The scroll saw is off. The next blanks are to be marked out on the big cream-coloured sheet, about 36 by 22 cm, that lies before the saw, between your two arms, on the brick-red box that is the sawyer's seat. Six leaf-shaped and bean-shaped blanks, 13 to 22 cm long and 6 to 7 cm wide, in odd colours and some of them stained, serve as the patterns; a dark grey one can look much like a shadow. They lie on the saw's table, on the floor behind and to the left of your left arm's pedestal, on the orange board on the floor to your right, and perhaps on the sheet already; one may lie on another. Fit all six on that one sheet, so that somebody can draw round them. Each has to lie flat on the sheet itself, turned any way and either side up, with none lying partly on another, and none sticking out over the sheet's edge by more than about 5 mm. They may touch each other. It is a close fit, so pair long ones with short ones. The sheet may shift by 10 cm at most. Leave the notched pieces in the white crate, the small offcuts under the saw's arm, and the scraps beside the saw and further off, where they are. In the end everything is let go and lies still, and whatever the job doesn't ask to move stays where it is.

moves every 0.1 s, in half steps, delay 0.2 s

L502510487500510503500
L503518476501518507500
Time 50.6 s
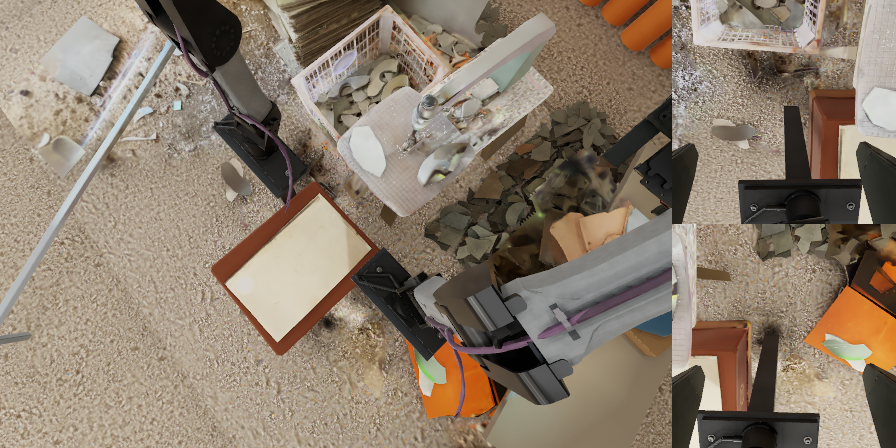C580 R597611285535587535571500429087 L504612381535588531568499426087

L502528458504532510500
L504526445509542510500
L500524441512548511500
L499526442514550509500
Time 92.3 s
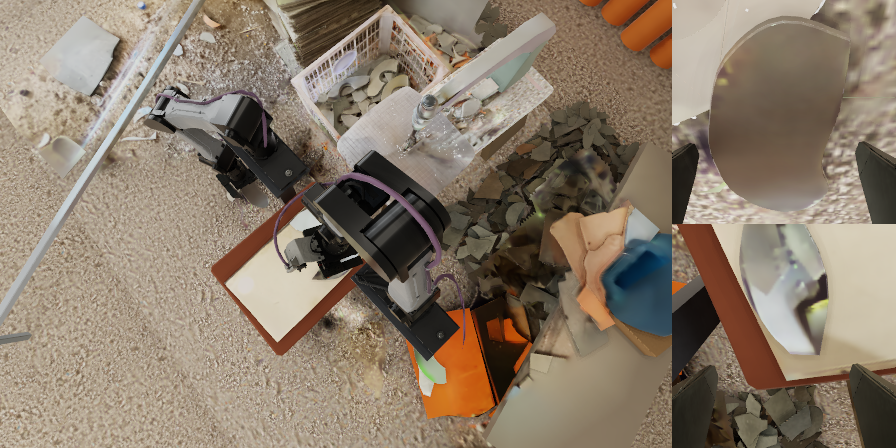C580 R503719270479594472458517589075 L420816341500600502579499561078

R487454536494534503500 L503498500500500500460
R484442539494540505500 L501498501500500500460
R484436539494542508500 L501498501500500500460
R490434531494544508500 L501480501
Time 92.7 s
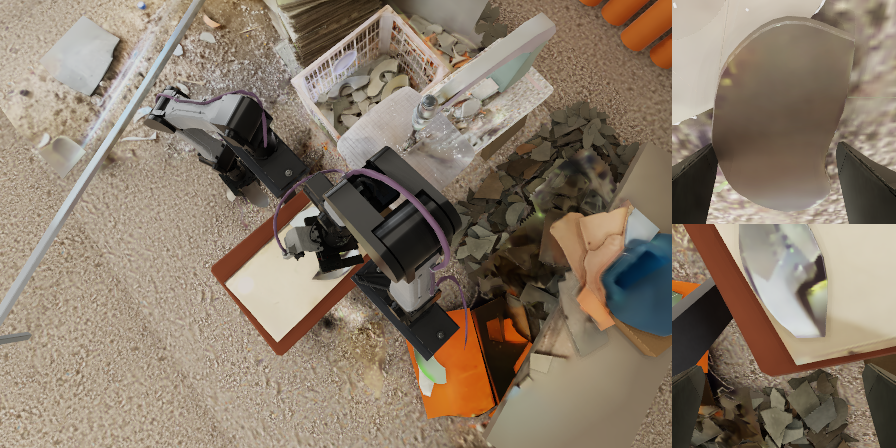C580 R504714273479593471471523593087 L420816341500600502579499561064

R494432527494544508500 L500464500
R500432521493544507500 L506442513500512497490
R503432521493544507500 L490428533503526500490
R506434519493544507500 L480414553504540502490
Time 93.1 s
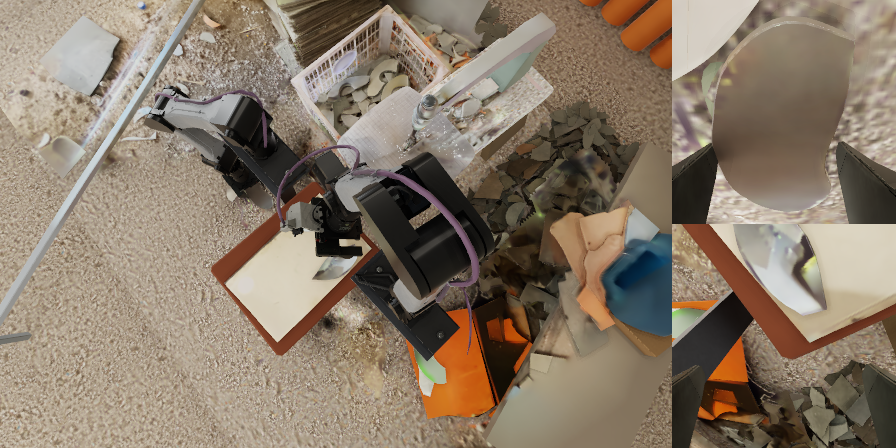C580 R505705277473592472492527596087 L425813338505600500579496561064

R511434515493544507500 L487406560506548500490
R514438512495542507500 L498408558506548497490
R514444512495540507500 L507414553506544495490
R508456512498530507500 L505432544507534496490
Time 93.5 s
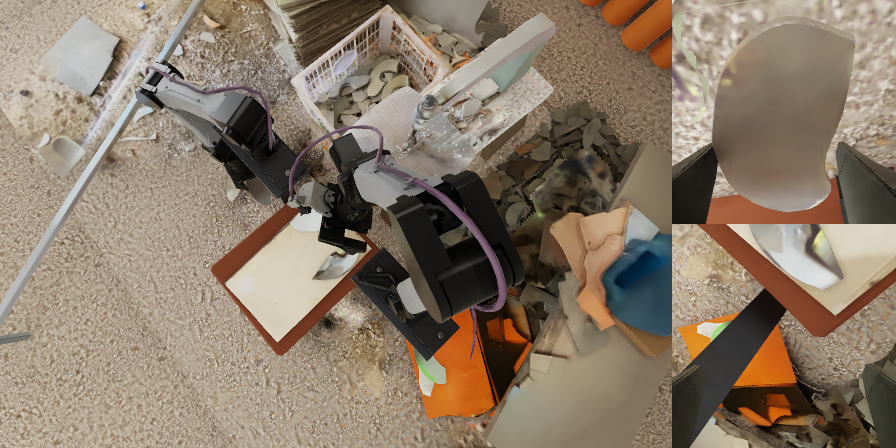C580 R509695279468591474515532593087 L428800342508600497589494545064

R511458509498530507500 L508432544507534496490
R514456506497532505500 L515426546507536493490
R512460508498528507500 L513432545507534493490
R514462509498528507500 L513430547509534495490
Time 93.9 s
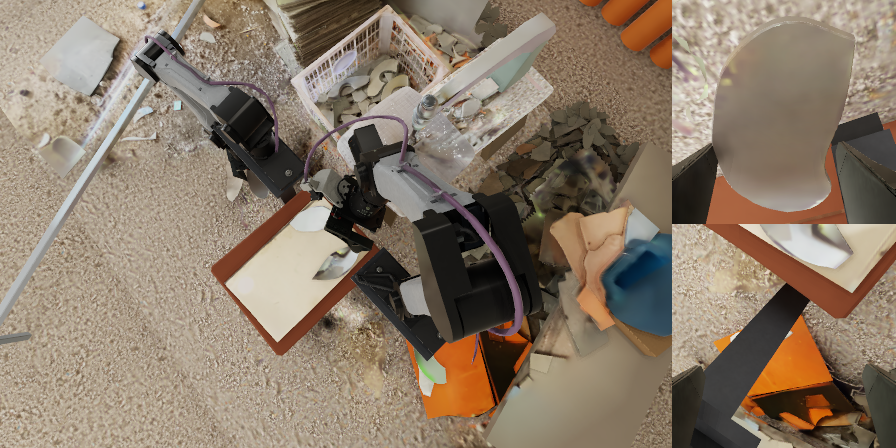C580 R513689279464590476532536588087 L431789346511599495596491526064

R518462505497530505500 L519424548507536493490
R515466508500528506500 L522430542506534492490
R516468509500528506500 L522428545509534492490
R522468507500530506500 L523424544509536492490
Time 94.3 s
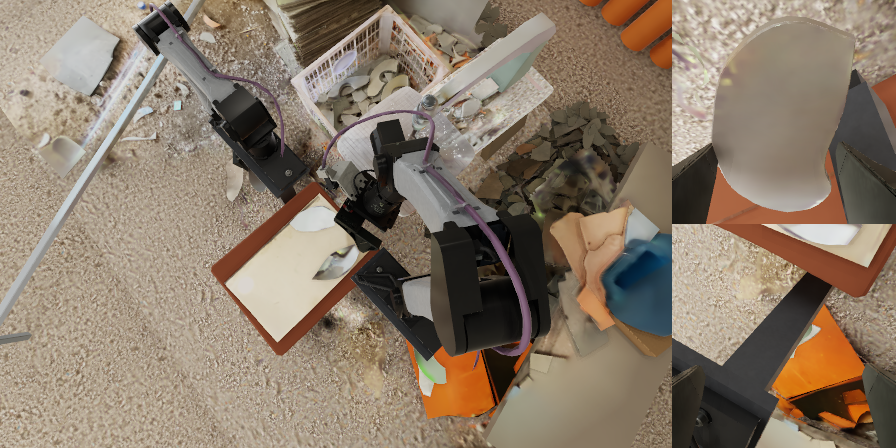C580 R518684278461589478545539580087 L435778350513599492599487507064

R519472507500526506500 L525430540509532492490
R521474508501528504500 L526430541509534492490
R524476506498530504500 L530426540509536492490
R522478504500526503500 L531430537509534492490
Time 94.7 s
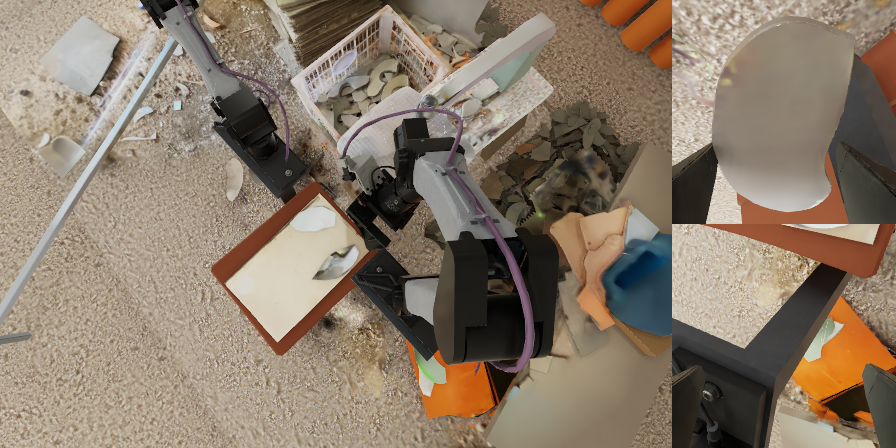C580 R523681278458589482557542571087 L439767354516598490598483489064

R525482507500526503500 L532430539510534491490
R531484507500528503500 L535426536509536489490
R528488507500526503500 L534432532509532489490
R529492506499526501500 L535432536510534491490
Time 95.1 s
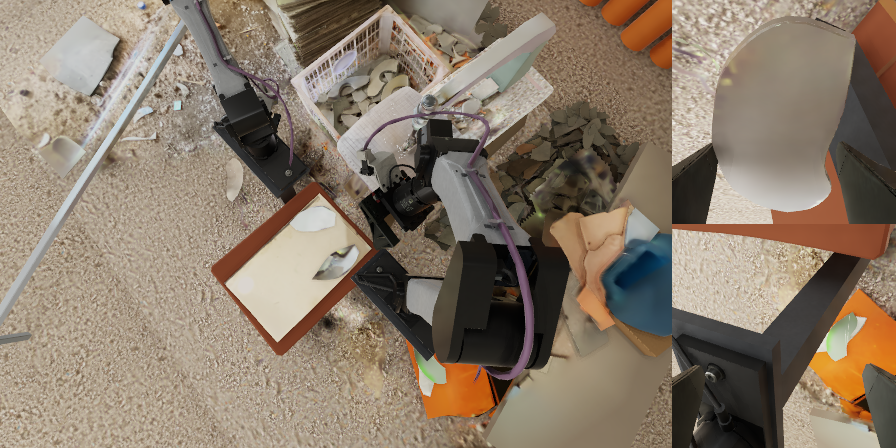C580 R528679277456588485568544559087 L443757357517598487594480471064

R534496502497528500500 L541428533510536491490
R531498502497524500500 L538436528510534491490
R534502499496526498500 L540434529512534489490
R539508495493528498500 L544428525509536489490
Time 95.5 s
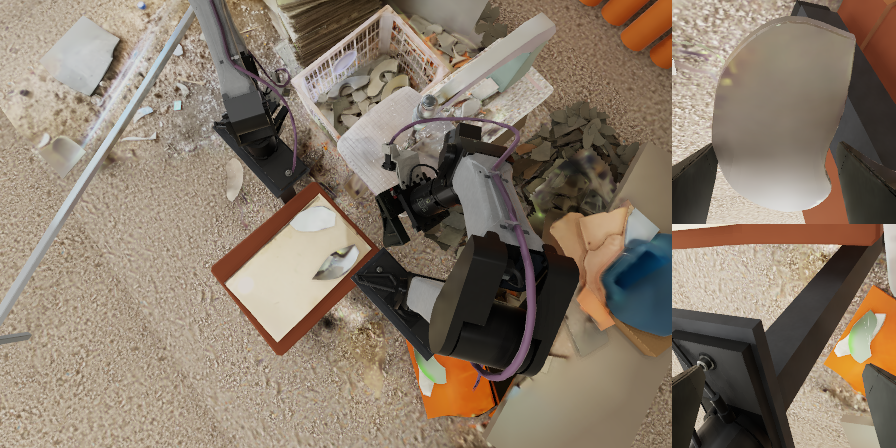C580 R533679278453588491576545546087 L449746360518597484585477454064

R534508493492524500500 L541436522509534489490
R535514491492524500500 L542436526512534489490
R537516488492526500500 L547432520512536489490
R533516489493522498500 L543440515512532489490
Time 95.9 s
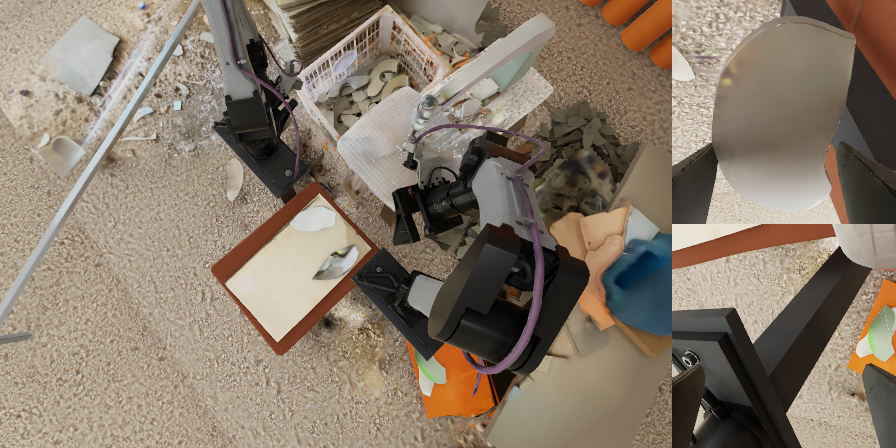C580 R539680277452588495582547532087 L454735361518597482574474438064

R532522485492524497500 L547440517513534488490
R535526482490528498500 L550434511511538488490
R527524479489524499500 L546442510509534489490
R524530470487524501500 L548442511512534486490
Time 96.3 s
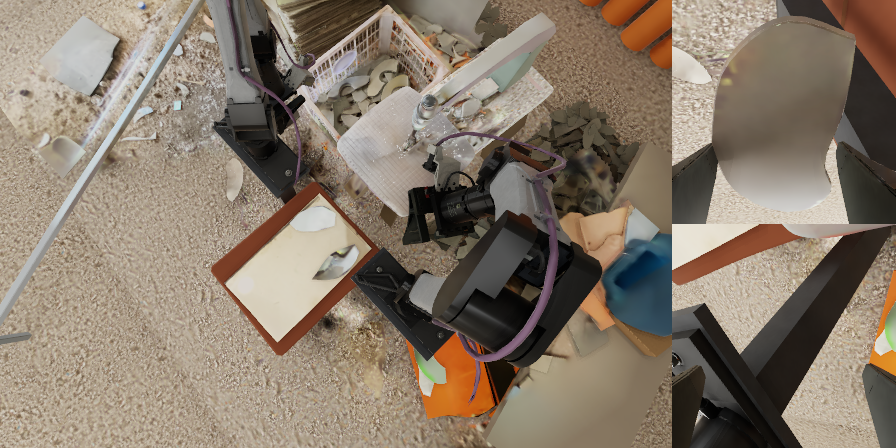C580 R545682277453588500587546519087 L460725361517596480561473425064

R524536467487528501500 L551436503509536486490
R519532467487524501500 L545446502511532488490
R516534464486526502500 L551446506512534486490
R520538463487528501500 L553440493509538486490
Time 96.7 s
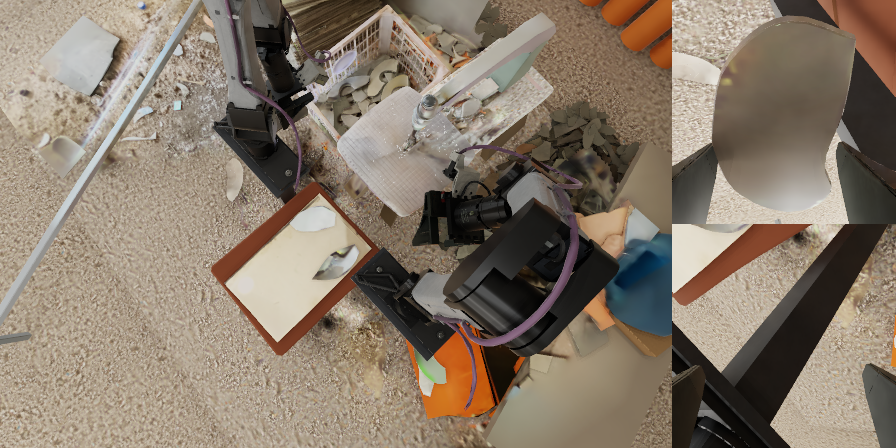C580 R551686274454589504589546503087 L466715361516596479544474414064

R513532467489524502500 L547450495508532488490
R512536462486524502500 L551450497511532485490
R515542460487528501500 L555444486509538486490
R509536462489524502500 L548452494509532486490
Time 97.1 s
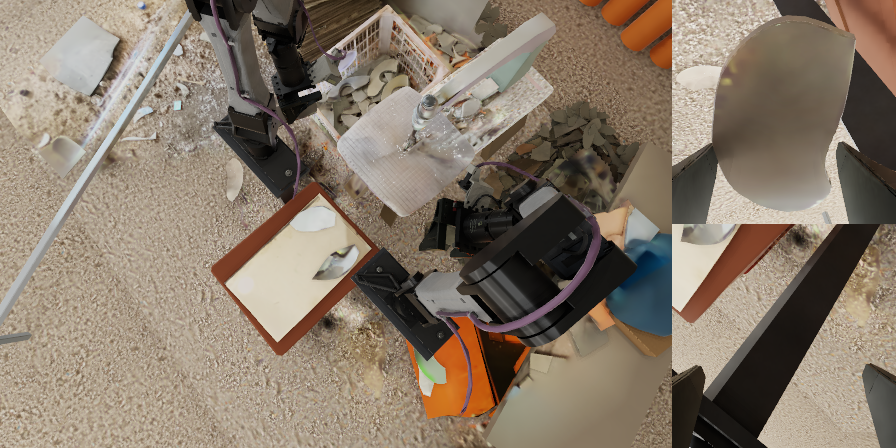C580 R556692271455589507588545488087 L471707360515596478527475407064

R506536459487526504500 L554450494512532484490
R511542458486530502500 L557444486511536485490
R505534463487524504500 L553452496511530485490
R501536459487526504500 L558450496512532484490
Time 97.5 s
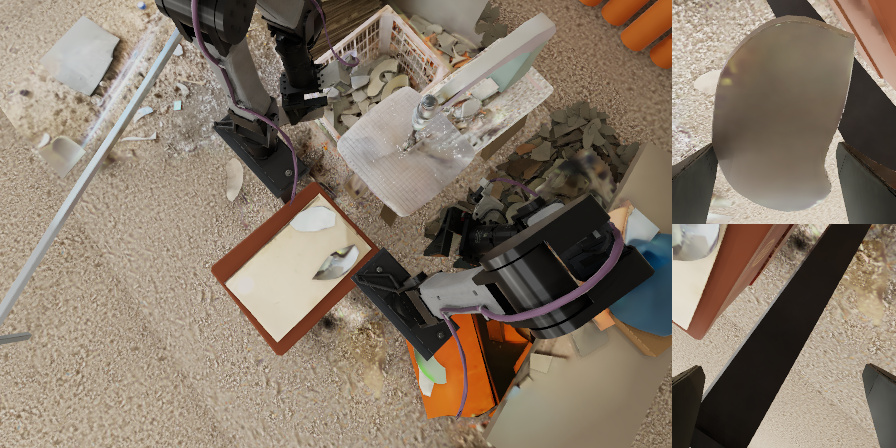C580 R560698267458590511586544473087 L477700355512596476508475403064

R505544458489528502500 L562446482511536485490
R501536462487524504500 L555454486509530484490
R495532461488522505500 L555456486509526484490
R498534464489522502500 L552458477506526486490
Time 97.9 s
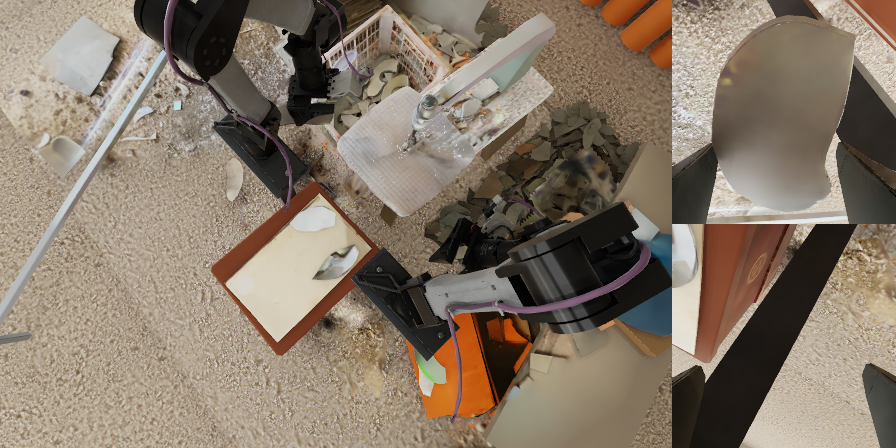C580 R564704262461591513581541457087 L483693351510597477487478403064

R498536462490524504500 L554458473506528486490
R489522470491516505500 L545466487506516486490
R487518474491514505500 L539472487505512488490
R488518478493512504500 L536474484503510489490
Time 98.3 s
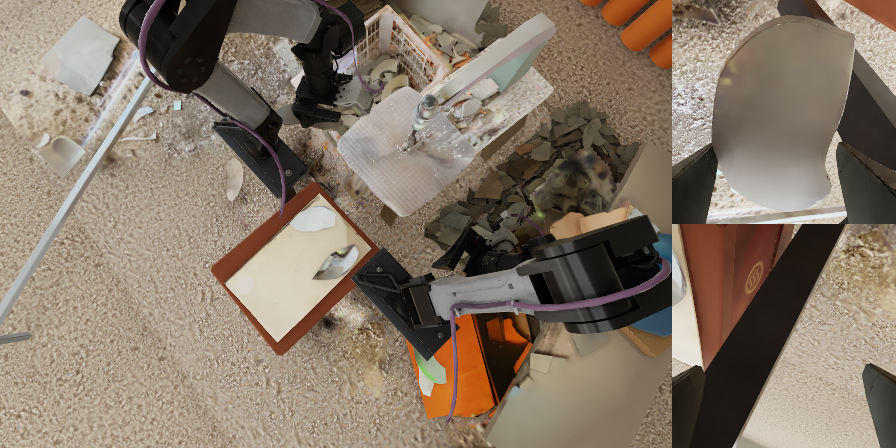C580 R566710258463592515575539446087 L488688347509597478470481406064

R488520478493512504500 L535474482503512489490
R487516479493510504500 L533474486503510489490
R487514479494510505500 L532476488503508489490
R485514481494510505500 L532476490503508489490
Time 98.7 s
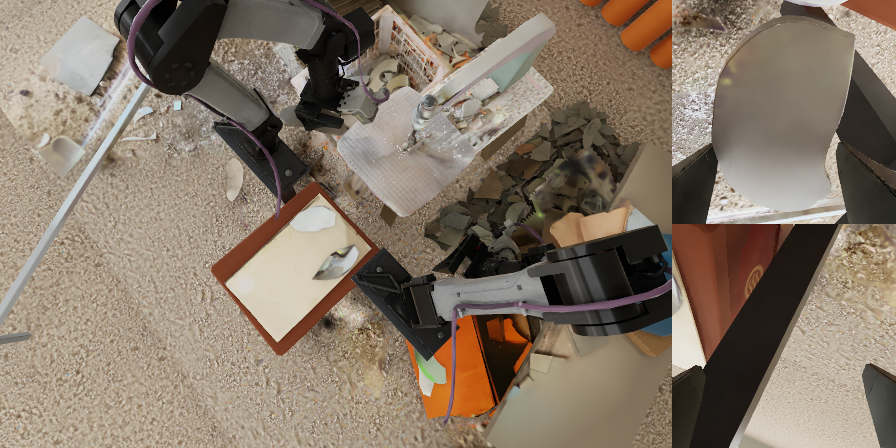C580 R568713256464592515571537440087 L490686344508597478462483409064

R487514482496508504500 L530476489503506489490
R488514484494508503500 L530476489503506489490
R487510485496506504500 L527478492503504489490
R484506488496504504500 L524482497503502489490
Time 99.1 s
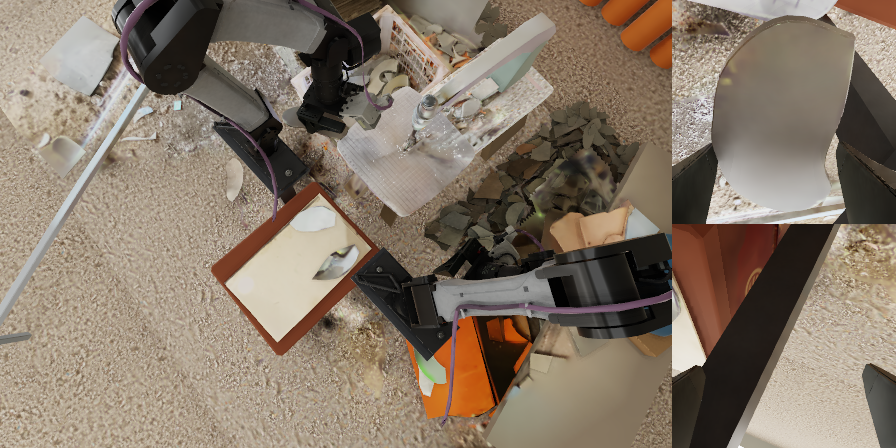C580 R568715254465592516568537437087 L492685342507597478457483411064

R484504491497502505500 L521484500502500490490
R483502493 L520484501502500490490
R485502492 L520484501502500490490
R486502494 L520484501502500490490
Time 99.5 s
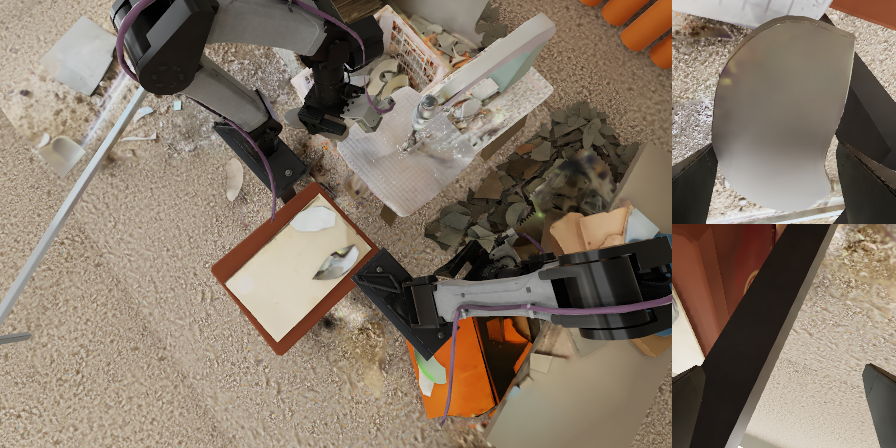C580 R568716253465592516567536435087 L492684341508597478456484412064

R486502494 L517486501500500492490
R489500497 L511492498
R495500497 L507496496
L504498496
